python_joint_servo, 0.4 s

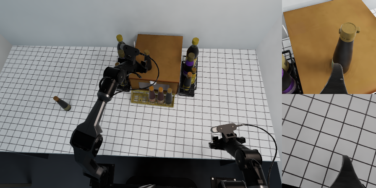R joints 7 48 -36 10 50 -12, 205 -251 178, 50 15 -85, 26 -96 -1, 50. L joints -19 104 -105 -9 42 10, 504 132 321, 75 -30 -59, -38 -93 -1, 55. Camera -6 2 1029, 42 13 -90, 11 -99 -10
right.servo_j([0.121, 0.833, -0.620, 0.167, 0.880, -0.214])
right.gripper.move(0.050)
left.servo_j([-0.336, 1.815, -1.836, -0.156, 0.733, 0.169])
left.gripper.move(0.055)

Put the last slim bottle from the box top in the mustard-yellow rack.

left.servo_j([-0.355, 1.870, -1.916, -0.073, 0.744, 0.054])
left.gripper.move(0.056)
